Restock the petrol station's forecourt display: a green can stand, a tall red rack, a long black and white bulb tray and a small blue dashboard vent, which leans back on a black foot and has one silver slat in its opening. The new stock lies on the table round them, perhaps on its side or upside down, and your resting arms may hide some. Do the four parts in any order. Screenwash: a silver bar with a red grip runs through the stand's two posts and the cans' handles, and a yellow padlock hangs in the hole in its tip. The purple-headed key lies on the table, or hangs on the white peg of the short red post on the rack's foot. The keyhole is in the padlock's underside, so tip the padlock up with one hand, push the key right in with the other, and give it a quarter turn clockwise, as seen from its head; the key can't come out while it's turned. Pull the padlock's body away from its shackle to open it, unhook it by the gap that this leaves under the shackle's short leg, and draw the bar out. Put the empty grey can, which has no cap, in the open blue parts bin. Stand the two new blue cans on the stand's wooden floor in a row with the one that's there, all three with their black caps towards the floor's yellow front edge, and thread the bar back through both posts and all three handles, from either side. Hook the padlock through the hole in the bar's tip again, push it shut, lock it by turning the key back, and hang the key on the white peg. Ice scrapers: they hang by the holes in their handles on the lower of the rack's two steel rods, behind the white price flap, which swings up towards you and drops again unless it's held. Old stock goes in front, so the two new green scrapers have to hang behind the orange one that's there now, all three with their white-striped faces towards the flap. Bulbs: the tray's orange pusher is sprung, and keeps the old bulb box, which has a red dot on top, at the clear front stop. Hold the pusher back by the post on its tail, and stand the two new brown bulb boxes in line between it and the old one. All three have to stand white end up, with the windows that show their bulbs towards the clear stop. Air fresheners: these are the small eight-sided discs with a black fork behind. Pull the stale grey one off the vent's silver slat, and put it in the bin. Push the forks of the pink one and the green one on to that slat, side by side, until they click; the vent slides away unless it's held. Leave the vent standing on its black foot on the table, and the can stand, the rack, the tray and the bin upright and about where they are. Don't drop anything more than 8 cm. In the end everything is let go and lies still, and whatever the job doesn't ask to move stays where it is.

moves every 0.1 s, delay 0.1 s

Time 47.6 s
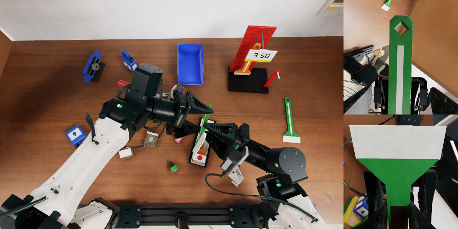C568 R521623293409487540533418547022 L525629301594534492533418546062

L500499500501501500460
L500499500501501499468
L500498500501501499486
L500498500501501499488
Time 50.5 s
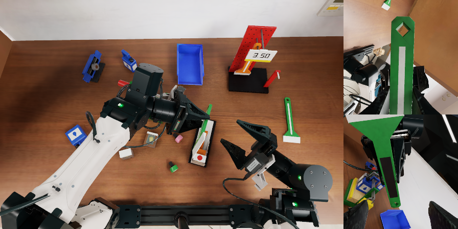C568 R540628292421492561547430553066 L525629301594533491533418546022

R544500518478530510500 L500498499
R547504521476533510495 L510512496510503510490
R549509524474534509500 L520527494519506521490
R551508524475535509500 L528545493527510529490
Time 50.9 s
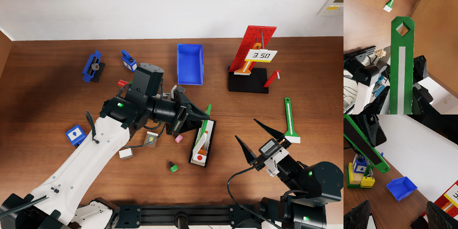C568 R552631296442508581570455555061 L526630300592538492538418543022

R553510525474536508500 L529562497530510534490
R553512523473536508500 L526573499530509537490
R553512522472536508500 L524574500530508538490
R554512520473537508495 L522572501531508538490
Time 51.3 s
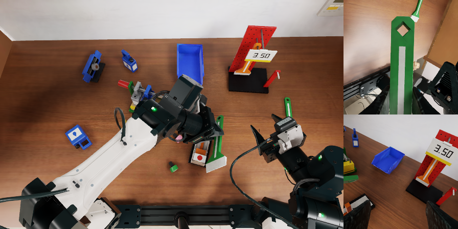C568 R566635303469532589589478539060 L537644294574566494566427516022

R554511519473537507495 L520571501531507539490
R554511517473537507495 L518571501530507540490
R555509516474537507500 L517570501530507540490
R553509516474537507500 L516568502531507539490
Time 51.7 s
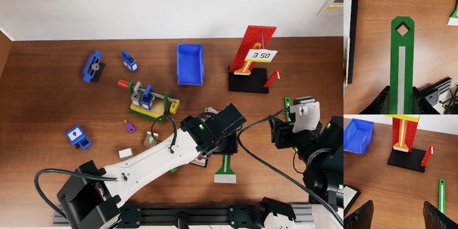C568 R581638308496561579599495510054 L547665290546588509589455490022

R553509515474537506500 L515566503531507538490
R539505515482527504500 L504560505524504529490
R524501514491517502500 L494555507517502520490
R512497508497508500500 L489540509511499512490
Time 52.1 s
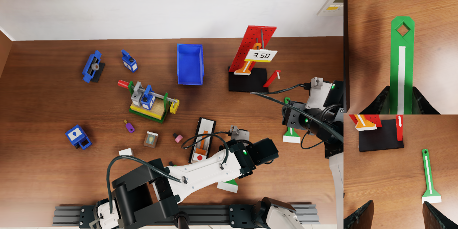C568 R593642314511581558598501480053 L554684287518594528596489475022

R507498504499504499500 L487532506507498509490
R505501501 L485528500503499509490
R503502501 L485526498502499508490
R503502501 L485524497501500508490
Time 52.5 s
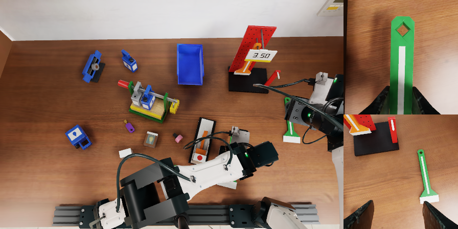C568 R594641315513581557597501476053 L555687290516593535597493476022

R503502501 L486524496501500508490
R502502501 L486523496500500508490
L486523496500500508490
L488520497500500507490
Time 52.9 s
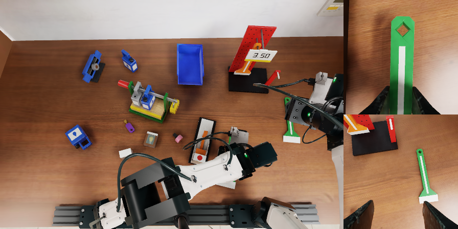C568 R595641315514582556597500475053 L553690290513593535597495476022

L493511498500500504490
L498503499
hold
hold
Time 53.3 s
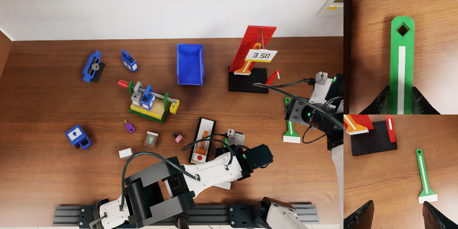C568 R595641315514582556597500475053 L551693290509593535597499476022

hold
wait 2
L500500499500500500537
L500500499500500500537
L500500499500500500523
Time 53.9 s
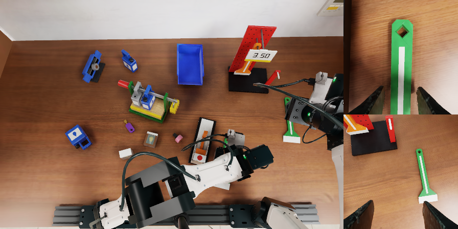C568 R595641315514582556597500475053 L551693290509593535597500476045

hold
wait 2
L502472498501499497500
L505443496502498494500
R480513517515496498500 L489433503501497494500
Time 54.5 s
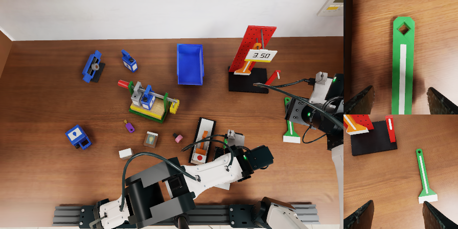C568 R595641315514582556597500475053 L549693288506594534597502476057

R461526534530491496500 L479427515502496490500
R446548533533489496500 L462434525501495491495
R448561529529490497500 L444448531499494494495
R456560529526493496500 L438457530498496496495
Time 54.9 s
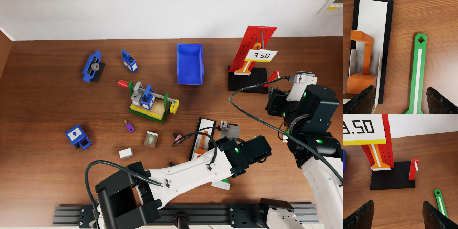C568 R583643332510548587599501487053 L540674292509593536598497483054

R462560529524494494500 L438458528499497497500
R476548530517497495500 L438457525500498496500
R489537532511498495500 L438458524500498496500
R503524525505502497500 L436461520501498496500
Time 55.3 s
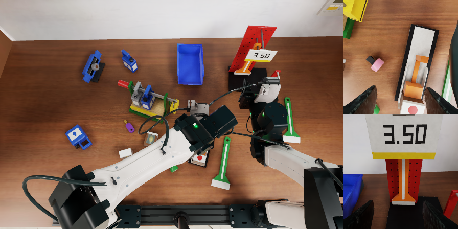C568 R571653347504511599600502496053 L517661303507593537600496493051

R509514521503503499500 L435463517502498496500
R508505510502503499500 L433465513502498497500
R507502504 L432466511503498497500
R506502500 L432470508504498498500
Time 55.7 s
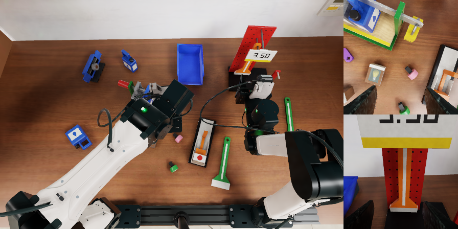C568 R571658353505506600600501495053 L493650311505592540600493503051

R505502499 L431473505505497498500
R505502499 L430476501506497499500
R505502499 L430479499506497500500
R504503499 L429484498507497502500
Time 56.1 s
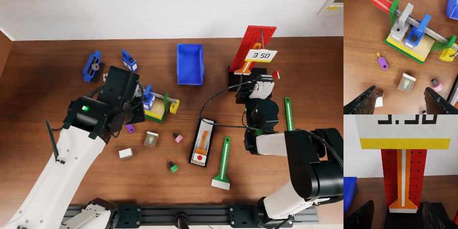C568 R571658354505506600600501495053 L467642314500589546599492515051

R503502499 L429488499509497503500
R502502499 L429494498509497505500
R501502499 L429498497509497506500
R500501499 L476499507513511502500
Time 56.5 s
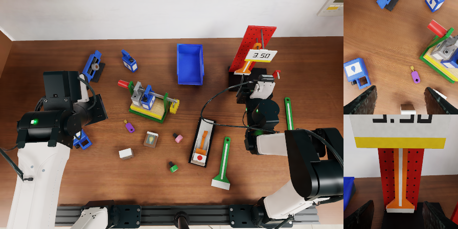C568 R572658354507506600600500493053 L440639314489584553596495529051

L522498518517524497500
R500501499 L563495524519534491500
R500501499 L580493524518536488500
R500501499 L588496524516536486500
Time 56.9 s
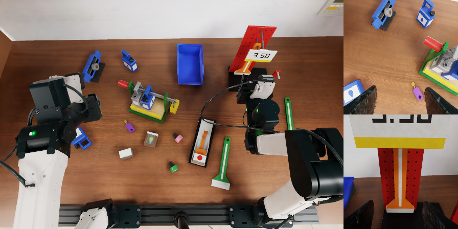C568 R572658354507506600600500493053 L442640321500573568599490511051

R500501499 L588500523514536485500
L587501522513536486495
L586502519512536487495
L586494519515536488500
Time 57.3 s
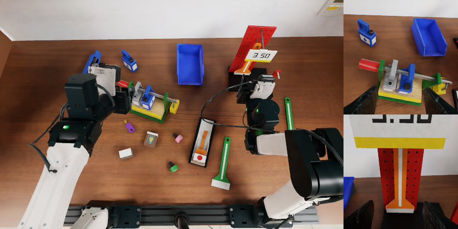C568 R572658354507506600600500493053 L469640332534557575594479473048

L586488519518537489500
L585487518518537489500
L584486517518537489500
L584482518519537489500
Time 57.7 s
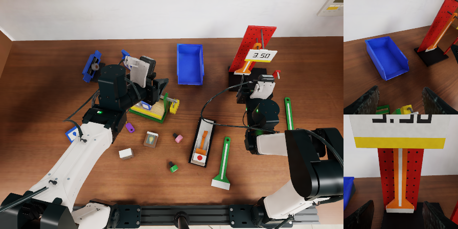C568 R572658354507506600600500493053 L496640342564537567576478439047

L584478518521537489500
L582480516521538489500
L581482515520538489500
L578483513519537489495
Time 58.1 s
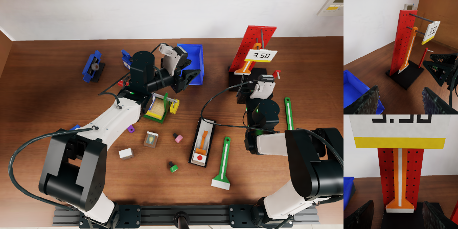C568 R572658354507506600600500493053 L523639352587517546549485414047

L577483511518537489495
L568485505514531491500
L558488501510524494500
L540493497507514497500
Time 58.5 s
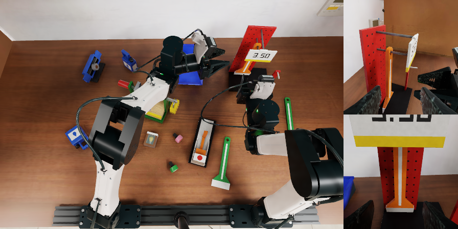C568 R572658353507506600600500493053 L548638359598502519519496402043

L526496497505507498500
L512497498504504499500
L505495500503502499500
L501492501504502499500
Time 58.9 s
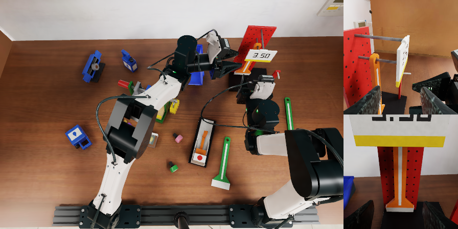C568 R572658353507506600600500493053 L557640358599501511511498401043

L501490501504502499500
L501490501504502499500
L501490501504502499500
L500493501503502499500
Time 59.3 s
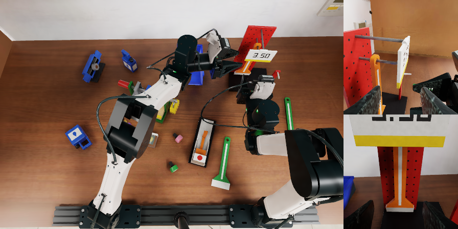C568 R572658353507506600600500493053 L557639359599500511511499401043

L500498499
hold
L501502498
hold
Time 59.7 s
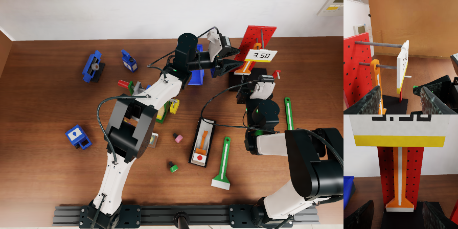C568 R572658353507506600600500493053 L557638359600499510510500400043

hold
hold
hold
L506499502
L512499502
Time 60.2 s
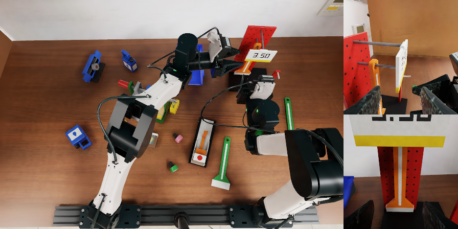C568 R572658353507506600600500493053 L558638359600499509509501400043

L517501503500499500493
L520503502500499501493
L520503503500499501493
L518501505
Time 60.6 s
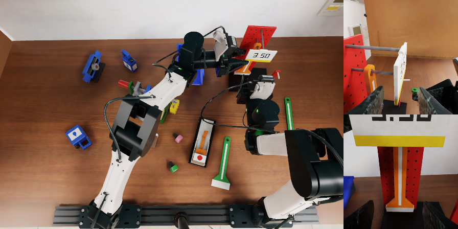C568 R572658353507506600600500493053 L563638359600500507507501400036

L511500506
L505501505500497500500
L502501504500497500500
L501501504499497500500
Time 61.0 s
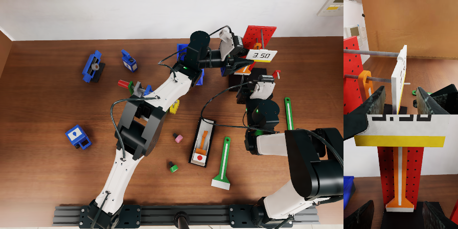C568 R572658353507506600600500493053 L566638359600500506506502400033

L501501504499497500500
L501501504
L501501503
L501501502
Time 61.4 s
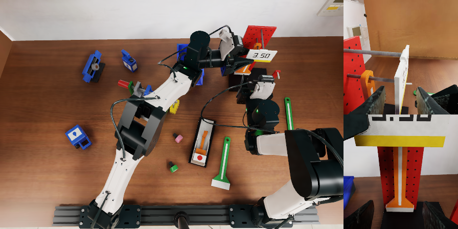C568 R572658353507506600600500493053 L566638360600500508508502400033

hold
hold
hold
hold
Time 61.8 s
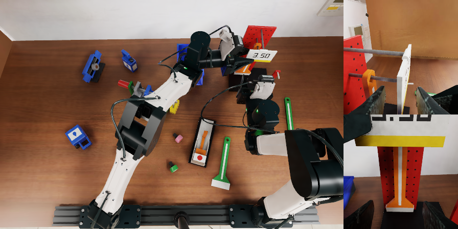C568 R572658353507506600600500493053 L566638360600500509509501400033

L498490489486503501483
L496480479471506501483
L495473476462508500491
L495462473459508499500
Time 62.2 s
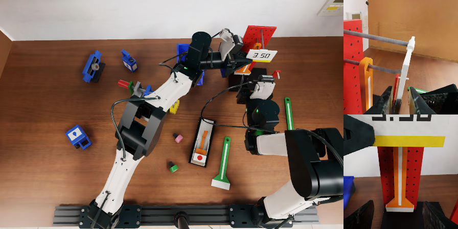C568 R572658353507506600600500493053 L567641359600505508509483402017

L494457474457508498500
L495456475456508498500
L495457476455508497500
L495455477455508497500
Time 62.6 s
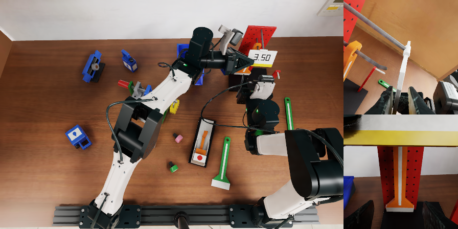C568 R572658353507506600600500493053 L566638355600508501506440420016

L494452478455507496500
L494448480456507496500
L493447482455506496500
L493448484454506496500
